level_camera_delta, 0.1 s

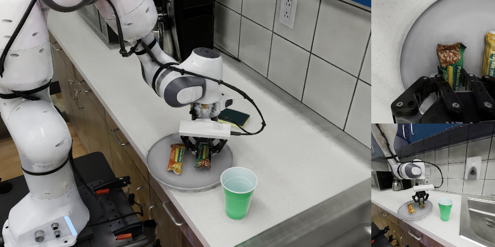R 46 795 910, 0 100 -3, -99 0 12, 33. Camera 818, -1 59 81, 100 1 0

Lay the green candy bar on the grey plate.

R498501501502498500467
